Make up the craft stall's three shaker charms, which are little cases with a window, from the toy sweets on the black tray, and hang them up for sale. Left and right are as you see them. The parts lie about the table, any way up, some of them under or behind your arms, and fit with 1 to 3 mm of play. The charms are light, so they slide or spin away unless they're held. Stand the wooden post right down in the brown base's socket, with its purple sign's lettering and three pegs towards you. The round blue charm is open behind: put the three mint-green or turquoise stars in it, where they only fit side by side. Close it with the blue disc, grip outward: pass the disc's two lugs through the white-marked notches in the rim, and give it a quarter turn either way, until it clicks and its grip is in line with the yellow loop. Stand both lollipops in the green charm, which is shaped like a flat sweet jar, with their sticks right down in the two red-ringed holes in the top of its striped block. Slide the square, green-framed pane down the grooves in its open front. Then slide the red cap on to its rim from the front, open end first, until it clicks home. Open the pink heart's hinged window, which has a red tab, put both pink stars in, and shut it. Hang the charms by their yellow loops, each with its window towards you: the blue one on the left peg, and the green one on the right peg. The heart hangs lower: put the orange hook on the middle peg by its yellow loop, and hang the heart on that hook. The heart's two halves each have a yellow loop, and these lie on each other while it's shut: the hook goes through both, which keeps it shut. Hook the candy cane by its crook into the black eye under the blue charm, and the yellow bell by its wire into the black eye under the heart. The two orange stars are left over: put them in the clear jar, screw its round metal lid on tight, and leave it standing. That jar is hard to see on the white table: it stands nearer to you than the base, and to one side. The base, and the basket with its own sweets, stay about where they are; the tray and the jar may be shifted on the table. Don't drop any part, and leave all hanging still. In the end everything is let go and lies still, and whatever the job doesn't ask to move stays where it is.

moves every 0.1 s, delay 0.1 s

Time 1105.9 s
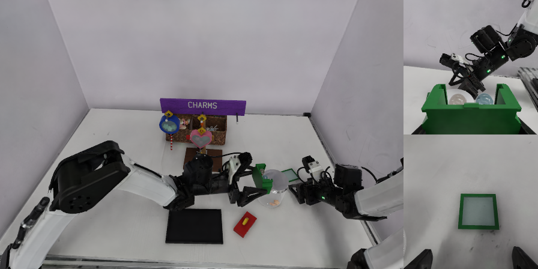C542 R590669375470563572593502537077 L548634354599503515515497401074

R500494527507503502500
R500494526507503502500
R500494524506502502500
R500494522506502501500
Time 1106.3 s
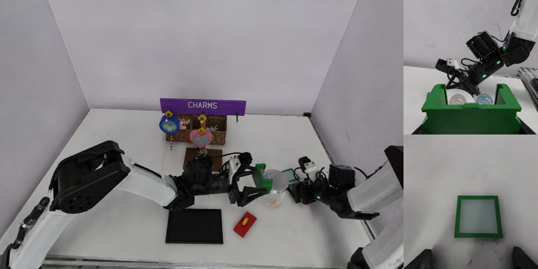C542 R590671379471561573593501536077 L548634354599503515515497401074

R500496519504502502500
R499498517503502502500
R500500516502502502500
R500501514
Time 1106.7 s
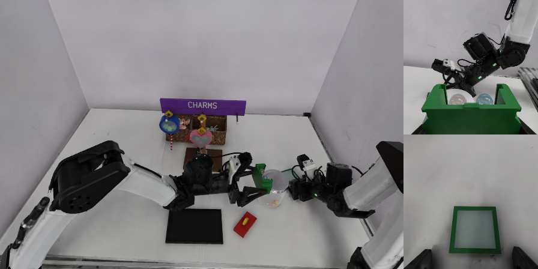C542 R589671383470558576593500536077 L548634354599503515515497401074

R500501510
R500501507
R501501505
R501501505
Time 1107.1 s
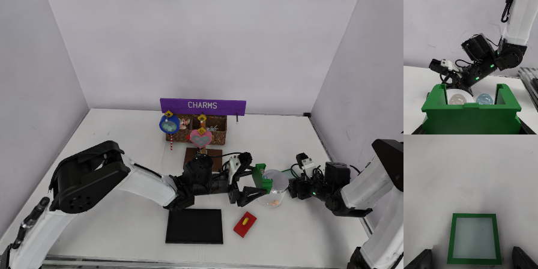C542 R589671384470557577593500536077 L548634354599503515515497401074

R501501505
R501501505
R501501504
R501501502
hold
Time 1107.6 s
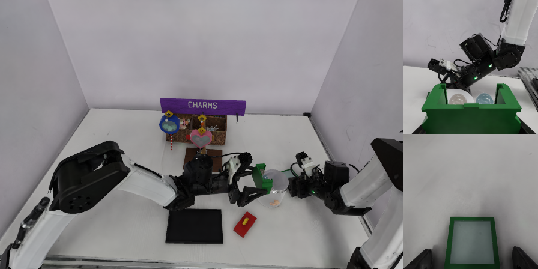C542 R589671386471557577593500536077 L548634354599503515515497401074

hold
hold
R500501498
R500502498
R500502498
R500502498
R500502499
R500502499
R500502498
R500501498
R500501499
R500502499
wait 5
R500501499499500500472
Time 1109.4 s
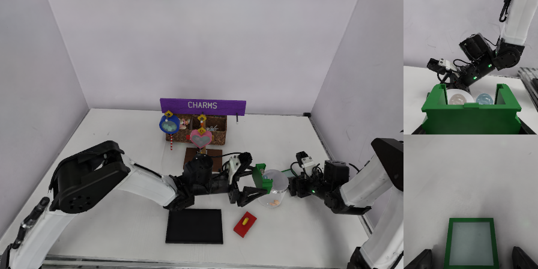C542 R589671386471557577594501535077 L548634354599503515515497401074

R500501499499500500471
R500501498499500500482
R499501498
R499501498
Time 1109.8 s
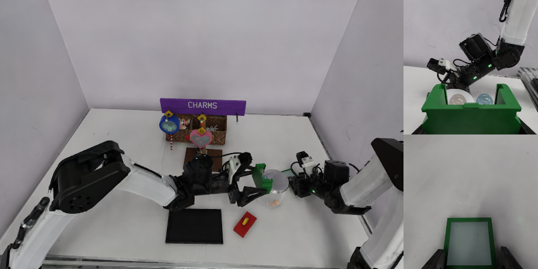C542 R589671386472557577594500534053 L548634354599503515515497401074

R499501498
R499486499499499500507
R499471499
R499472499
R499474504503499500500
R499481509506499500500
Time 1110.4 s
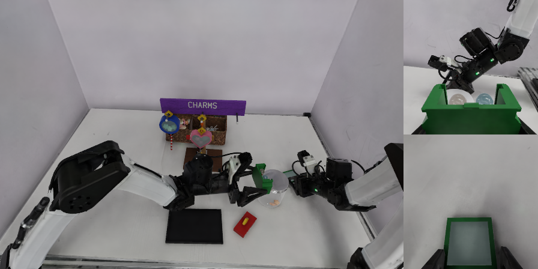C542 R589668383472562573594503534053 L548634354599503515515497401074

R499485510506499500500
R500481513509499500500
R500480515510499500500
R500479515510499499500
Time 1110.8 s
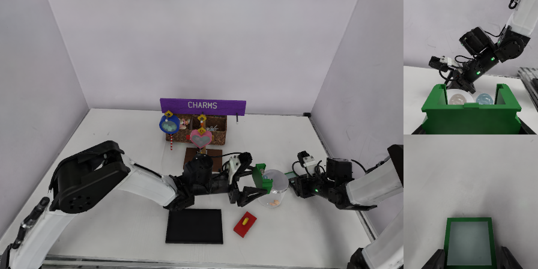C542 R589669382471564572594504534053 L548634354599503515515497401074

R500480514509499499500
R500483511508499499500
R500488507506499499500
R500494503503499500500
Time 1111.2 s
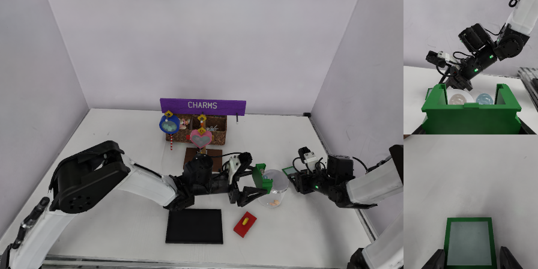C542 R589664385471558576594502534053 L548634354599503515515497401074

hold
hold
hold
hold
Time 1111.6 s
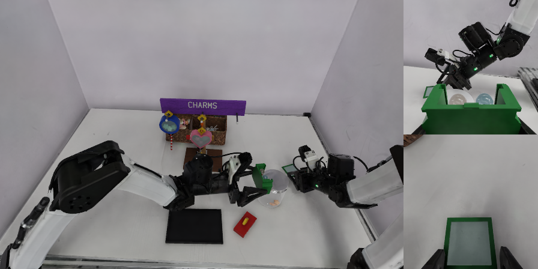C542 R589664386470557576594502535053 L548634354599503515515497401074

hold
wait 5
R504497485495503501500 L500498501502495500500
R507492472490506503500 L499495501504491500500
R509490463487507504500 L498494502506488500500
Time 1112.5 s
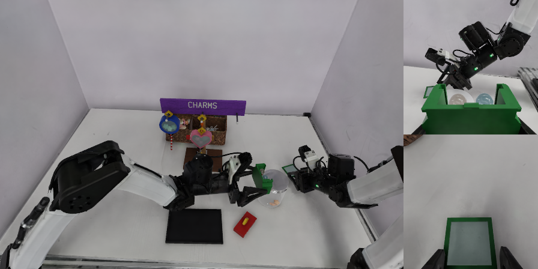C542 R589662385470558576594501535053 L548634354599503516516497401074

R511496452481509506500 L496493500508485500500
R511511442474510508500 L493493499509484500500
R508521441472509508500 L491495500508484501500
R506520439470509509500 L488499502508482501500
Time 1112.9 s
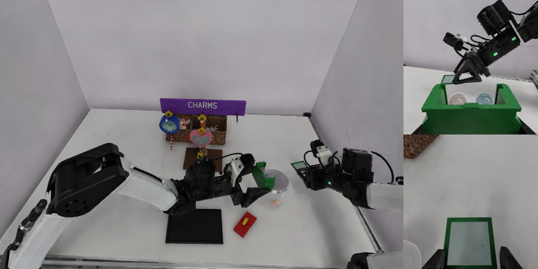C542 R592651377474559576595505529053 L548632354596502527527503404074

R504517439469510510500 L486502504508481501500
R502515446472509509500 L485503503508483501500
R500506449473509510500 L483507503508482502500
R499501448472510510500 L480510502509480502500
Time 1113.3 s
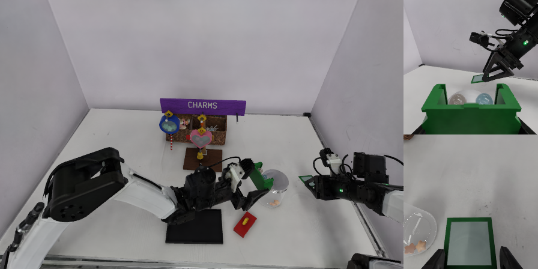C542 R594650362475572564597516520053 L546633354591502542542510410074

R499504456476509509500 L482508502507483501500
R495501455475509509500 L479515500507481502500
R492501453472510510500 L476522501508480503500
R488495454470511511500 L470534500508477504500
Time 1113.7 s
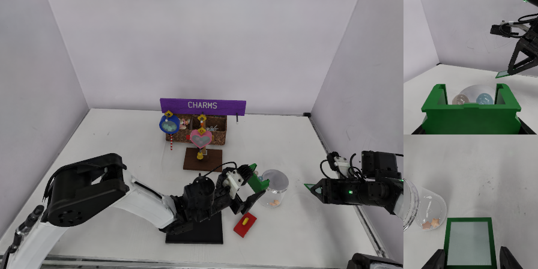C542 R594647353474580555597524511053 L542634354584499554553516417074

R485491456469512511500 L468545499508475506500
R480491459468513510500 L474544500505481506500
R477493461467514510500 L480541502503487507500
R475493467466515509500 L485531504501492506500
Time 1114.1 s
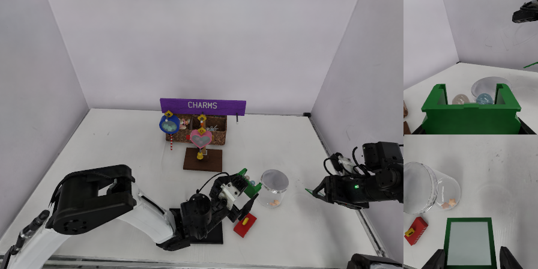C542 R588639344469587538594535497053 L536639352573495568568522430074

R474493472466516508500 L489522503501495504500
R471492480466517507500 L492524501500496505500
R467491486467517506500 L493526500500497506500
R465490491468517506500 L494526500499498506500
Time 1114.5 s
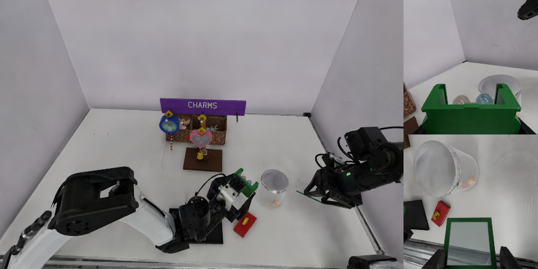C542 R579634341464591521590540482053 L535638354570493571571522433074

R463489495470517505500 L496522498499500506500
R472492495475515504500 L499511498499500503500
R471494497475514504500 L501501498
R469494499475514504500 L502498499
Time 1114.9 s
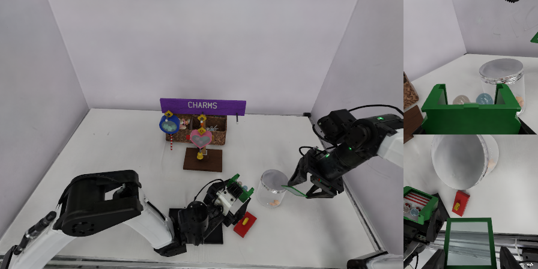C542 R568629343460591506585539465053 L533645354569498572570525434074

R468493500476512503500 L502498499
R465493502476511503500 L502498499
R466494502476511503500 L502498499
R467493503477510503500 L502498499
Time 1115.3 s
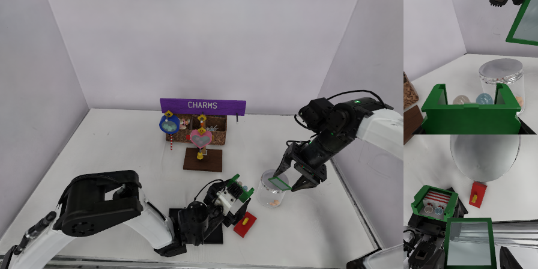C542 R556624347455589495579537451053 L533645353569498572570525434074

R476498499480508502500 L502498500
R481499496482508501500 L501498501
R484500495483507500500 L501498501
R483500496483506499500 L501498501
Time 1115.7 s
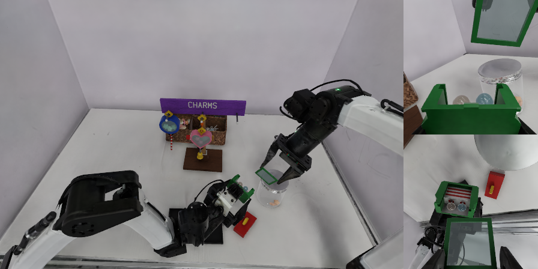C542 R548621350450586489574535443053 L533645353569498572570525433074

R484502497484505499500 L501498501
R488504495485504499500 L501497501
R491505494486504498500 L501497501
R493504493487504498500 L501497501
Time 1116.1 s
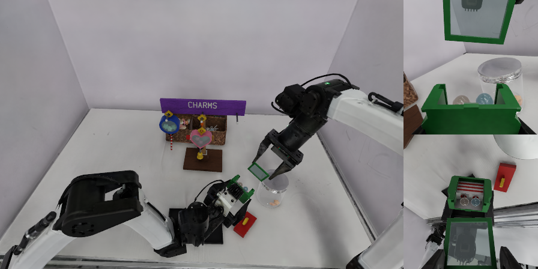C542 R543620352448584485572533439053 L533645353569498572570526433074

R492504494487503498500 L501497501
R493505494487503498500 L501497501
R493505494488503498500 L501497501
R496507492489502498500 L500497501
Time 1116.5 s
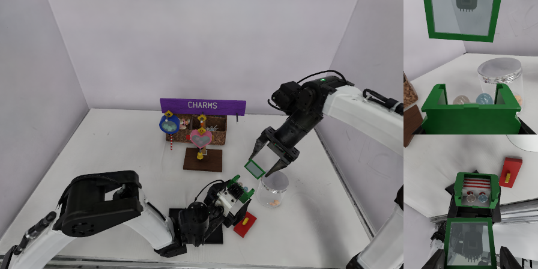C542 R541619353447583483570532437053 L533645353569498572570526433074

R498507491489502497500
R500508491490501497500
R500508492490501497500
R500509491491501497500
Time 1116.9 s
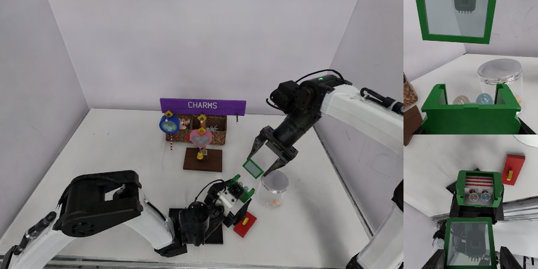C542 R540618353446582482570531436053 L533645353569498572570525433074

R500509491491501497500
R501508492492501497500
R501505494494501498500
R501503496497501499500
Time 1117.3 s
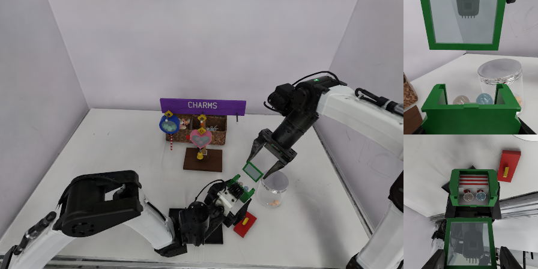C542 R540620351448582477570525433053 L533645353569498572570525433074

R501501498
hold
hold
R501504501498500499500
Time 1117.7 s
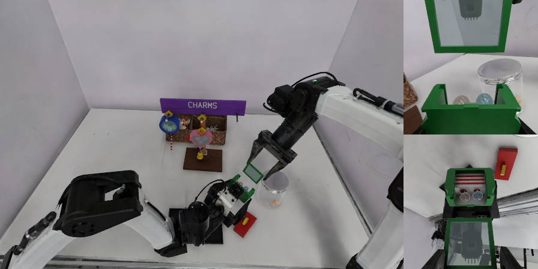C542 R540620351448582476570524432053 L533645353569498572570525433074

R501508503496500499500
R501508503496500499500
R500509505496500499500
R499507505497499500500
R499505505498499500500
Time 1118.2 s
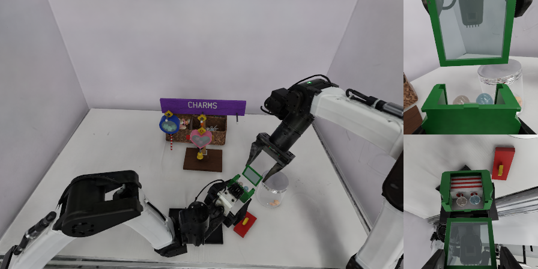C542 R540624351450582472570520431053 L533645353569498572570525433074

R498505506497499500500
R498505507
R498504507498499500500
R500503505
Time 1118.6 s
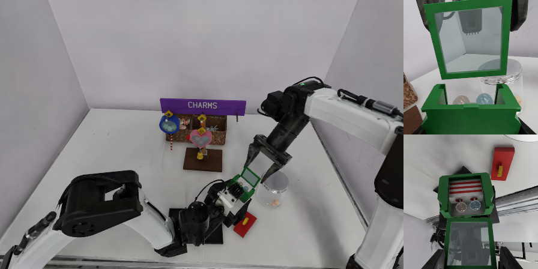C542 R539626352450581469570516431053 L533645353569498572570525433074

R500500504
R501498503
R501497503
R501497504
R501498504
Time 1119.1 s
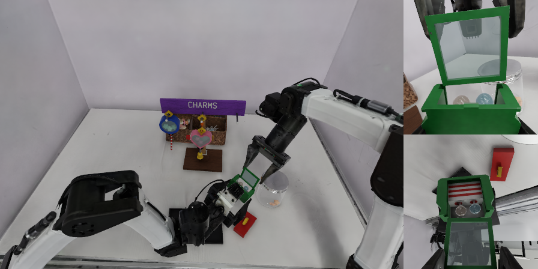C542 R539627352451581468570515430053 L533645353569498572570525433074

R501498504
R501500502
R501501502
hold
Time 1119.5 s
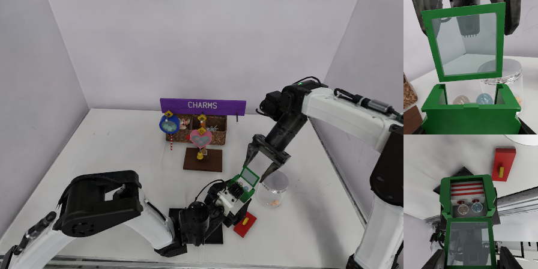C542 R539626353451581468571516431053 L533645353569498572570525433074

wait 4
R499501499
R498502498500499500500
R498503498
R498504498
R498505499
R498506499
R498507499
R498508498
R498507498
R498507498
R499507497
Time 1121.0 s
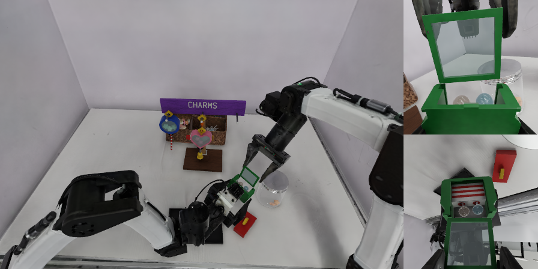C542 R539626353451581468571516431053 L533645353569498572570525433074

R499507497
R499507497
R499506497
R499504498
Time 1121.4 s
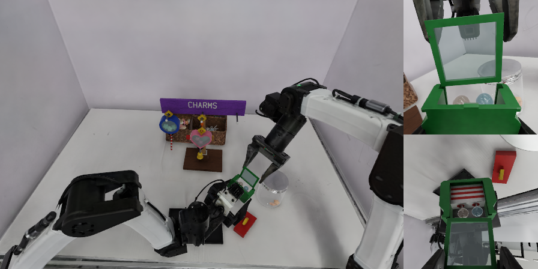C542 R539628353451581468571516431053 L533645353569498572570525433074

hold
hold
hold
hold
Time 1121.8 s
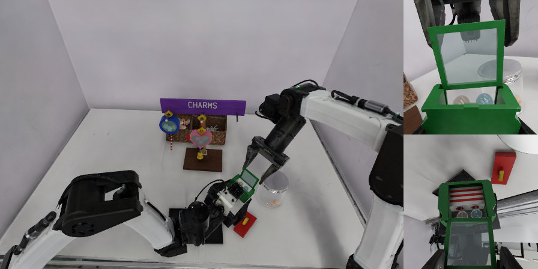C542 R539628353451581468571516431053 L533645353569498572570525433074

R501500500
R502500501501500501500
R502501502502501502500
R502501502503501503500
R502499502504500503500
R502496501504500504500
R502493500505500504500
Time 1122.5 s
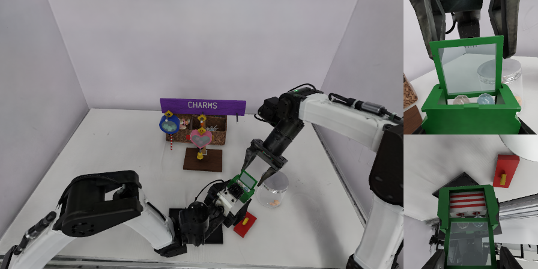C542 R538631353450580468571517432053 L533645353569498572570525433074

R502492500505500505500
R503491500505501505500
R503491500505501505500
R502492500504501504500
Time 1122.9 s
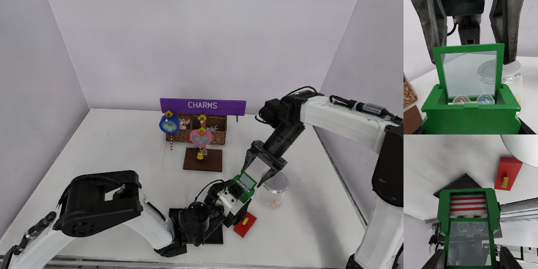C542 R538632353448580470571520432053 L533645353569498572570525433074

R502492500504500503500
R502493501503500502500
R502494500502500502500
R502494500
